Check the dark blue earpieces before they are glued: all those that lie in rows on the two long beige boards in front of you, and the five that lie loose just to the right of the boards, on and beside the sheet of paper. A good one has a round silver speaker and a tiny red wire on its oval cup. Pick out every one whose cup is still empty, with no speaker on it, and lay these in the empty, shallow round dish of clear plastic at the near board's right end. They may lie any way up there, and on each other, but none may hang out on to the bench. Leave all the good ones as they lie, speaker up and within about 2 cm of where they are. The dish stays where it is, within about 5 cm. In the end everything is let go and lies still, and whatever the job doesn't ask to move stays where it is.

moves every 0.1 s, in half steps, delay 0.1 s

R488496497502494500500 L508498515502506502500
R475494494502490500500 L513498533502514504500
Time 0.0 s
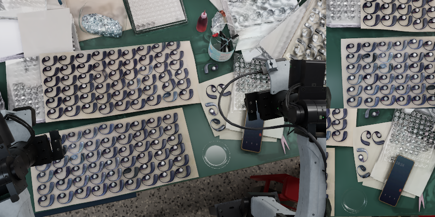C572 R566684317489588546597500522098 L424686288492589545598499519098

R446486485506476499500 L529494576507526507500
R421478475510464499500 L539490613509536511500
R390466464514450501500 L553480652515542515500
R373456456516442500500 L557476671520544516500
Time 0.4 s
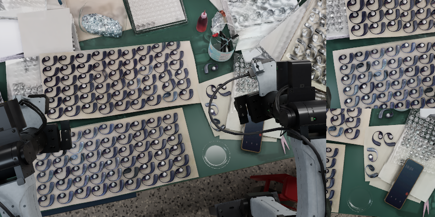C572 R554683314481587545592500539098 L431687301498589546600502502098

R369450456516440502500 L560474679526540516500
R376450460516444502500 L559474677528536515500
R398460468512456503500 L551474656527530513500
R415474474508462501500 L545472636527524511500
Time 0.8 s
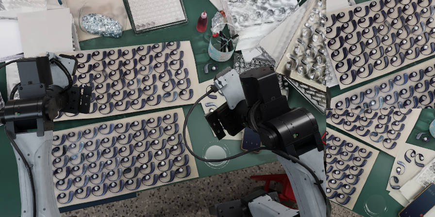C572 R532676307464583543574497567098 L442686329503584554598508481098

R440482486504474500500 L530476598523516508500
R457482490504482502500 L521478570517510506500
R477486494504490502500 L510482541512506503500
R491490495504494500500 L504484526508504503500
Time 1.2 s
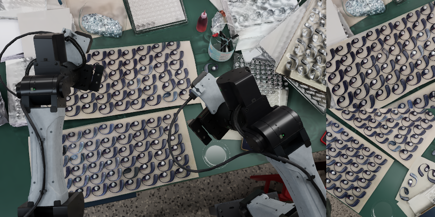C572 R524675306459583539566497575098 L446684341505580560596513475098

R498490496 L501492514
R498490498 L501492512
R498490498 L501496510
R498490498 L501498510
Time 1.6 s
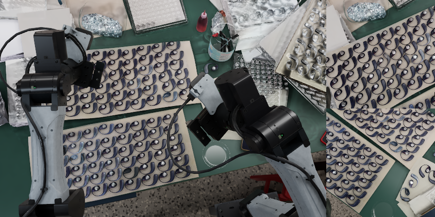C572 R524674306459582539566497575098 L446683342505579561596513475098

R498492498 L501498510
R500496498 L503498508
L502496504
hold
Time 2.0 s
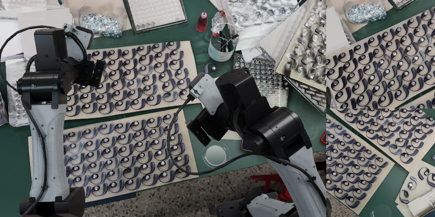C572 R523673305458581540565496576098 L446683343505579561596514474098

R502504498
hold
hold
hold
R516504502498508500500 L510510501498498498487
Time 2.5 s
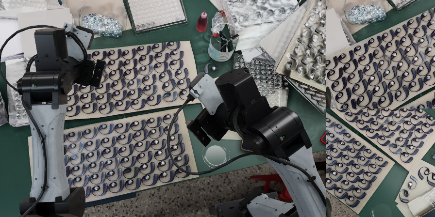C572 R523673305459582540565496576098 L446683343505579562596514474098

R531506509498514500500 L520520500496496496487
R572512519496530500500 L546546502491498495480
R609518524496544500500 L566572500485498491487
R647524524496560500500 L590592499479498492480
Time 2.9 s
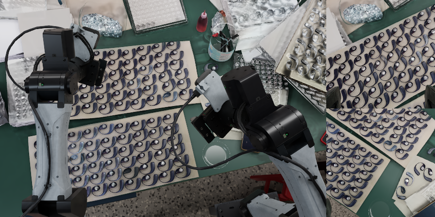C572 R532675309465583544574496567098 L453689343507581558595512472073

R663524520496570500500 L604596500479498492487
R672526517494576501500 L611606503479496494480
R672528517492578501500 L611624505475496494487
R668532510488576503500 L609632506476494498480
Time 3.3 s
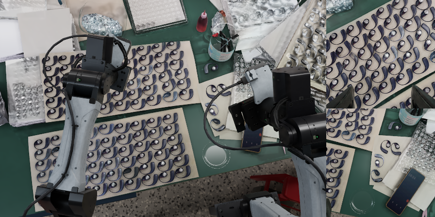C572 R564679313488584553596497527098 L475707343511588547594506466044

R663534502488574505500 L607628506478492500487
R640530496489564507500 L609626502480494502481
R618532497489554507500 L609624502482494502487
R582526498491538507500 L599620503484496504493
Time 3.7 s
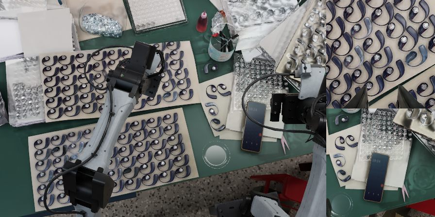C572 R587682313505587550600498494098 L492724343511592538593504463022

R556518499493526507500 L591614505486498503500
R530510499496516504500 L567590510492498503500
R514504499500510502500 L547574512494498503500
R506498497502506502500 L525548508494496503500
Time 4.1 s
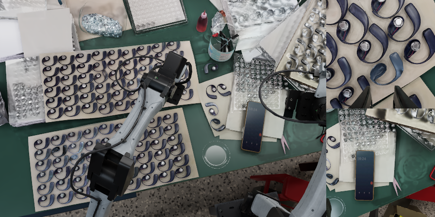C572 R593685313508589546599499485098 L507743343510595530591504459022

R504498498 L513532505496496502500
R504498498 L502522500496496502500
R504498498 L498516496496496504500
R504498498 L496514496496496502500
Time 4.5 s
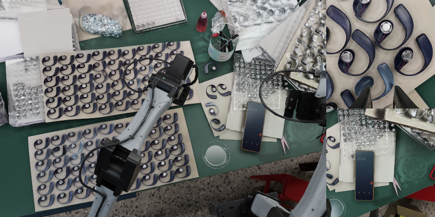C572 R593685313508589546599500484098 L509746344510595530591504459022

L494514497496494502500
L493512495496494502500
L493510495496494502500
L493510495496496502500
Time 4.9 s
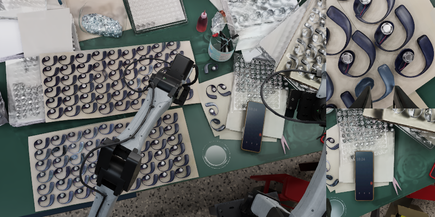C572 R594684313508588546598500482098 L509746344509595530591504459022

L493512495496496502500
L493510495496496502500
L493510495
L493508495
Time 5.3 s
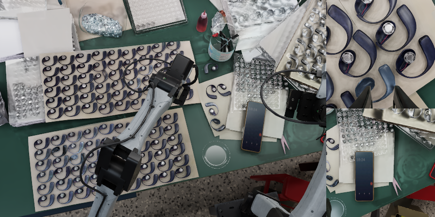C572 R594684313508588547598500482098 L509747344509595530592504461022

L495506494
L495504494
L496504496
L498504496
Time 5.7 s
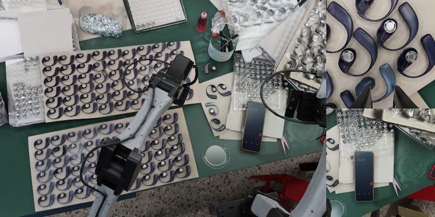C572 R594684313508588547598500482098 L509747344508595529592504461022

L498502496
L500502496
L498502498
L504508496498502502500
L507512491
L509518491496504502500
L513522491496504502500
L512520495496504502500
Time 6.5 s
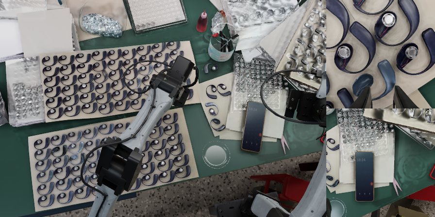C572 R594684313508588547598500482098 L509750342507596527592505460022

L508518497
L504514500498502500500
L504510504
L504510504500502500500
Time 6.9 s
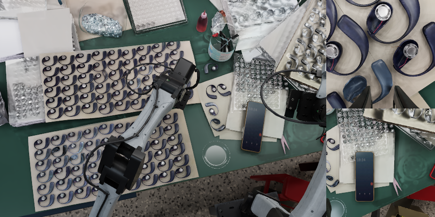C572 R594684313508588547598500482098 L509752341506597525591505460022

L504514504
L504516504498502500500
L505514506
L507508505
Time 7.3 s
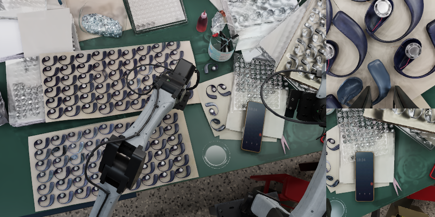C572 R594684313508588547598500482098 L509755341505597523591505460022

L507506505
L507506505
L507506505
L507506505
L507506505
L507504505
L504504504
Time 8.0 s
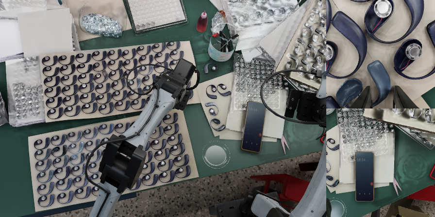C572 R594684313508588547598500482098 L510755342505597524591505460022

L504504502
L504504502
L504504502
L502504500
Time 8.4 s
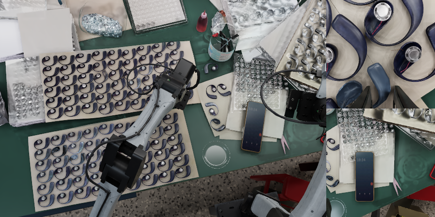C572 R594684313508588547598500482098 L510755342505597524591505460022

L502504498
L500504498
L498504496
L498504496
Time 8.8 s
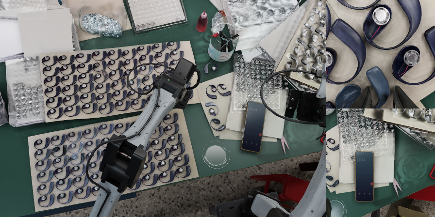C572 R594684313508588547598500482098 L510755342506597525591505459022

L498504496
L498504496
L498506496498498502495
L498508496498498502495
L498508496498498502488
L496508496498498502490
L492508499498498502495
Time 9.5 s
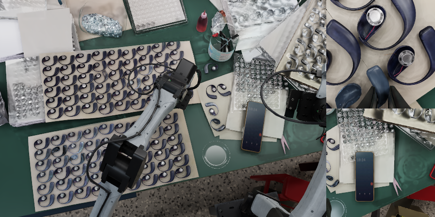C572 R594684313508588547598500482098 L511755342507597524591504458013

L492508499498498502495
L494508497496498502495
L496506496
L496506496
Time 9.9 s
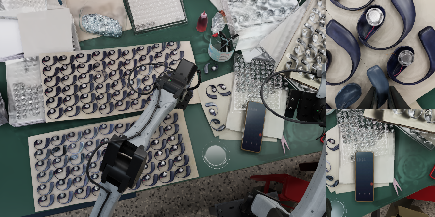C572 R594684313508588547598500483098 L511755342507597524591504458013

L496506496
L498490502502500500490
L503474508506500497490
L505448512512500495490
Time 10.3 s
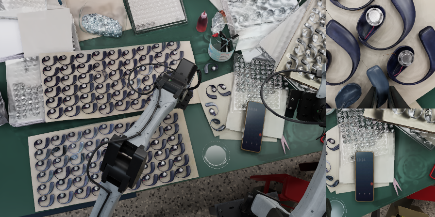C572 R594684313508588547598500483098 L511755342506597524591504458013

L508422515515500492490
L515380505523500488490
L524338494529502483490
L553342449527508483490
L588352415524514482490
L615392384518520482490
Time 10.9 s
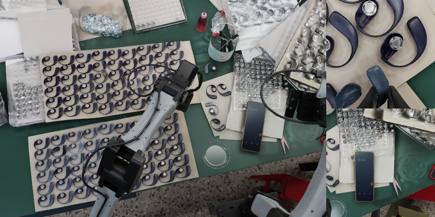C572 R594684313508588547598500483098 L514746334508596526590504456013

L625428379514520483490
L615452382512518483490
L608456389512516481490
L601450402514514479490
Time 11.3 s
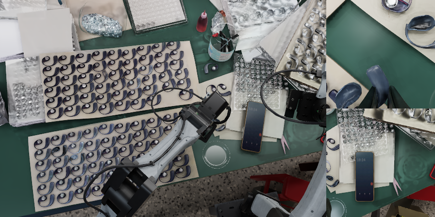C572 R594684313508588547598500483098 L533751308510598520581503442012

L600444414516516478490
L581450444514512481490
L563458468513508485490
L543460490511504487490
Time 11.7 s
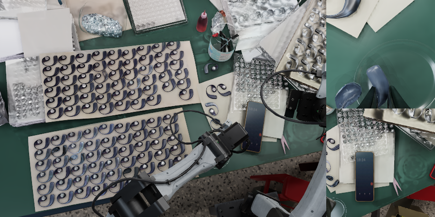C572 R594684313508588547598500483098 L544754293513597518574502433012

L530468501509500489490
L523472506507500489490
L523472506507500491490
L521464508509500489490
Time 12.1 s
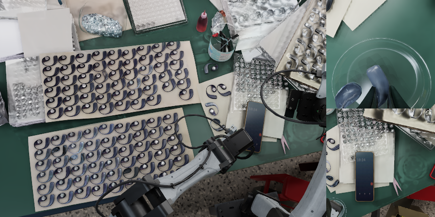C572 R594684313508588547598500483098 L545756291512598517574503433012

L521458510509500489490
L521454512509498487490
L521454512509498487490
L521454512509498487490
L519454512509498487490
